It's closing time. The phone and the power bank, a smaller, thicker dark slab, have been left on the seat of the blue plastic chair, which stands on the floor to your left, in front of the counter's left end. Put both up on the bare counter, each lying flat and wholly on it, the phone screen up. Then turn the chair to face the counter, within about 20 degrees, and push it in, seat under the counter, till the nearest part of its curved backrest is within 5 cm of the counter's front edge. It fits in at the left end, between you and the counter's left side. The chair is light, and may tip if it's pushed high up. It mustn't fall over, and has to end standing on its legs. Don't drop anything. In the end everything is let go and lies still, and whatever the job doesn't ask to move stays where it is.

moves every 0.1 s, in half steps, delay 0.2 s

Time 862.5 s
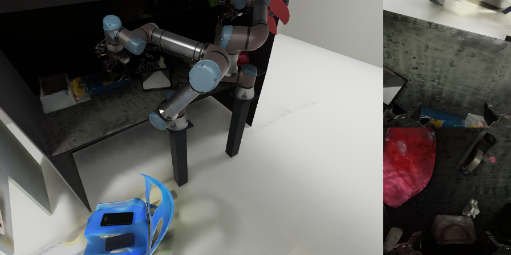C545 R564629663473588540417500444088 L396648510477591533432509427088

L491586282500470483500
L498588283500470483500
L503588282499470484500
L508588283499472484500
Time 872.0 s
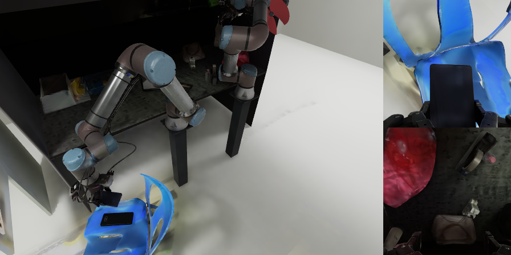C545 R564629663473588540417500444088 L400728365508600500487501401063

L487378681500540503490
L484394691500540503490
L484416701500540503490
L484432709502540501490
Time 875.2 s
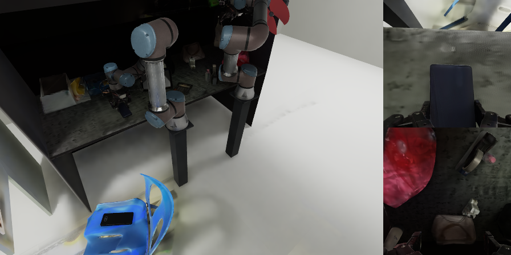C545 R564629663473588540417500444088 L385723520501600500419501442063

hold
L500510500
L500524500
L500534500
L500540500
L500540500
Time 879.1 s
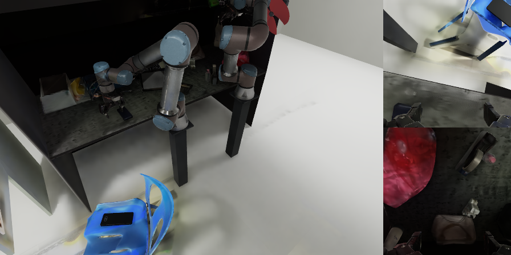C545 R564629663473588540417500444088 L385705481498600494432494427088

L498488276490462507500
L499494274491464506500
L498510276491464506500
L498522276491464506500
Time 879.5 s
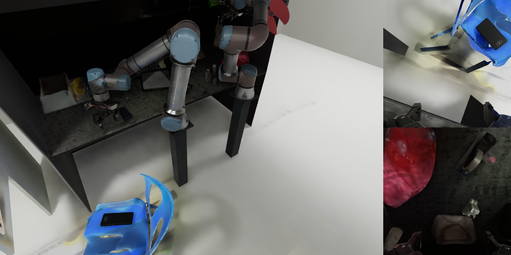C545 R564629663473588540417500444088 L385703455496599490444489418088

L499544281490464507500
L498562286490462507500
L500588297490462507500
L500610307490464507500
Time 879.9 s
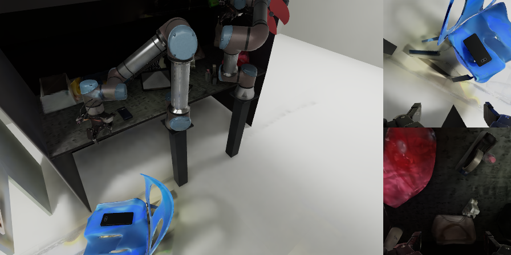C545 R564629663473588540417500444088 L384705429496599485458485411088

L500634324491464506500
L500652337491466506500
L501670357491468506500
L500682371491470506500
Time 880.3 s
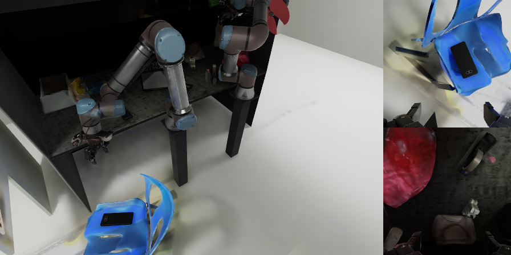C545 R564629663473588540417500444088 L384717405495598481472480406088

L501694387491470506500
L502700400492472504500
L503704408492472504500
L501708414492472504500
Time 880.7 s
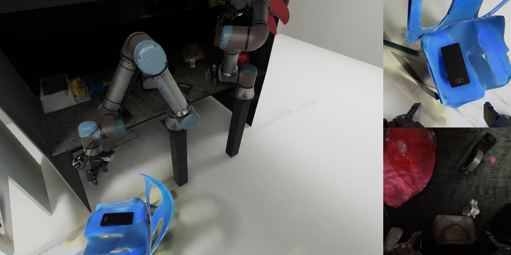C545 R564629663473588540417500444088 L384738390496597477485476404088

L502702420494474505500
L502696422494474505500
L502672432495478504500
L502652440495480504500
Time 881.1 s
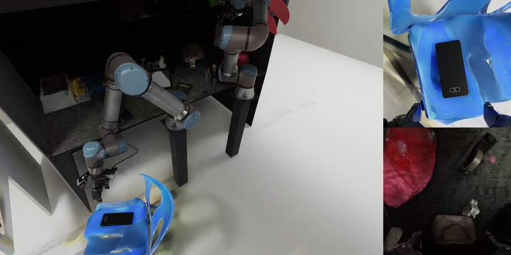C545 R564629663473588540417500444088 L384763379497596473496473404088

L501618454496484502500
L502592464496488502500
L501560476497492500500
L502538484
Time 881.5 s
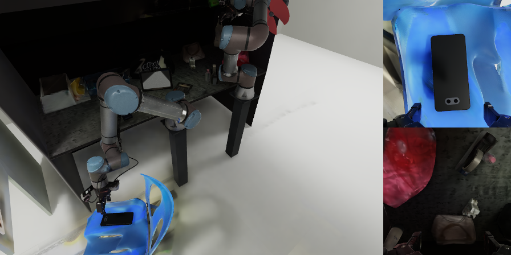C545 R564629663473588540417500444088 L384781372498596471505471404088

L501522491
L502512494
L501506496
L500504497
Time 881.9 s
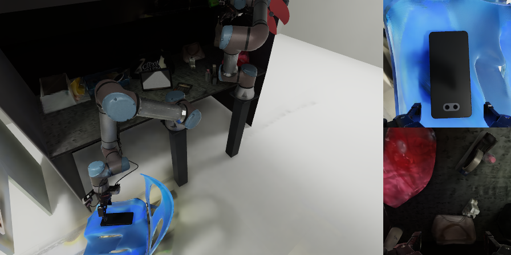C545 R564629663473588540417500444088 L384787370498596471507471405088

hold
hold
hold
hold
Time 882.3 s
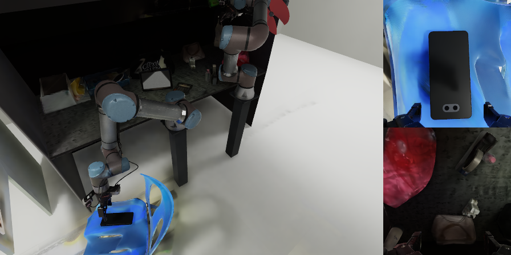C545 R564629663473588540417500444088 L384787369499595470507470405088

hold
L506508499500500503500
L512516497
L525532493502498507500
L534546490503496510500
L540554490503496510500
L538556488503496510500
L530554490502496507500
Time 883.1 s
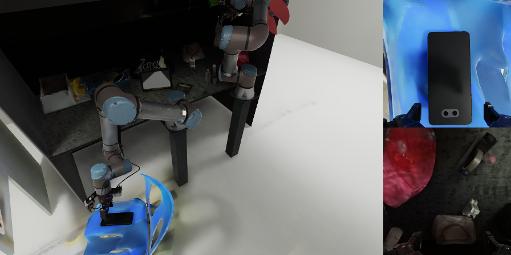C545 R564629663473588540417500444088 L386790368496596471509471405088

L523550489
L513542489
L506536492
L502528494
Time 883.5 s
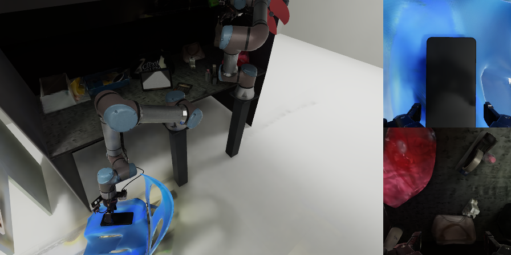C545 R564629663473588540417500444088 L390797367494596471512472405088

L499522494
L499518494
L498514496
L500510497
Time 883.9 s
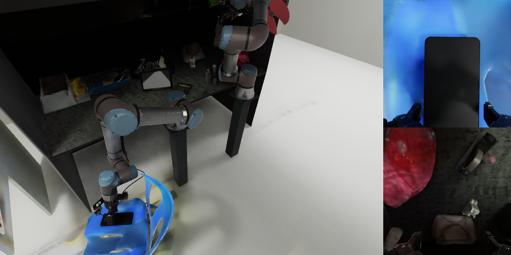C545 R564629663473588540417500444088 L391801366494596472512472405088

L498508499
L500506500500502500483
L500504500500502500483
L500502500500500500483
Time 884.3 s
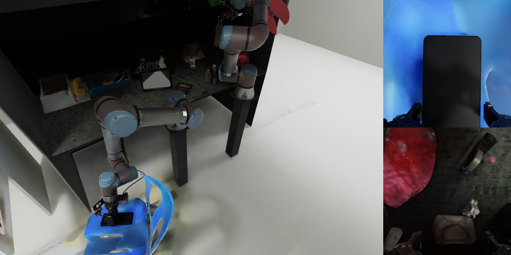C545 R564629663473588540417500444088 L390802365494596472512472405088

hold
L500500500500500500491
L500500500500500500491
L500500500500500500491
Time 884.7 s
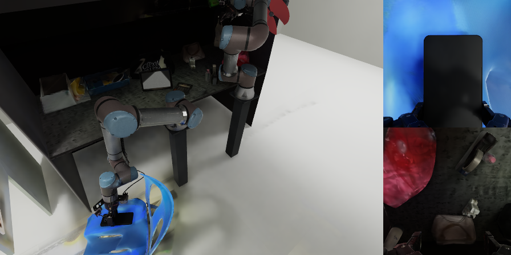C545 R564629663473588540417500444088 L390802365493596471512472405080

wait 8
L502480507
L503462512
L505418524
L504378532
L501338536504508498490
L498308536508518496490
L494290532512526494490
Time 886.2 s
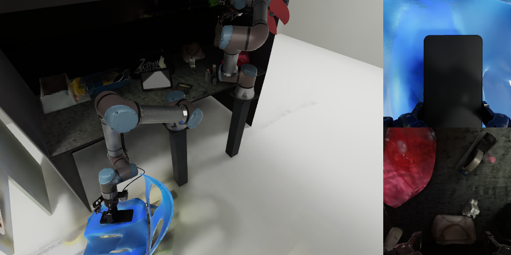C545 R564629663473588540417500444088 L391795368494596472512473405080

L490278530516532492490
L490272527517536490490
L491270526517538490490
L492268524517538490490
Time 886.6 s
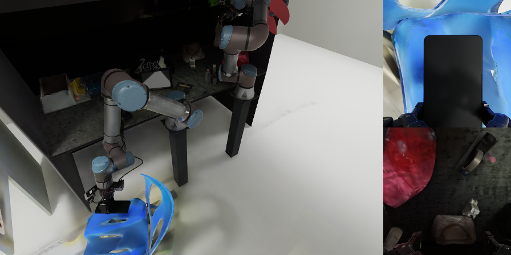C545 R564629663473588540417500444088 L390771371494597477502477403080

L491268523517538490490
R486504485496500505500 L489266525517538490490
R472508470494498508500 L490266527517538490490
R442516438485498517500 L493268540517540490490
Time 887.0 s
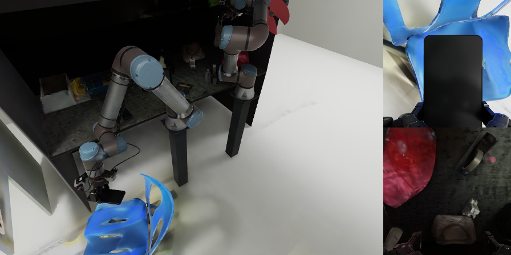C545 R564629663473588540417500444088 L389744374495599485486484402080

R416526409479496525500 L498270550519540491490
R387532380474496533500 L506278574521542488490
R368538359469496539500 L513286594522544487490
R356542345465496541500 L525302622529546474490
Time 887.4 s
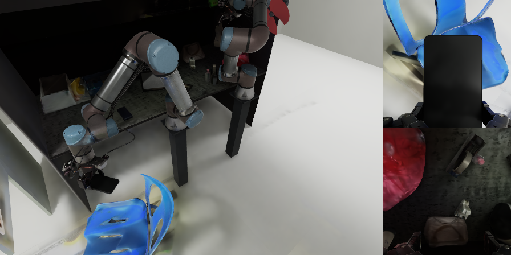C545 R558631657468588536418492444088 L388717378498600493470492405080

R350544336463494544500 L534316644536550462490
R347544333461494546500 L543340665538550451490
R345544329461494546500 L551358681541550443490
R345544329461494546500 L559380694540548442490
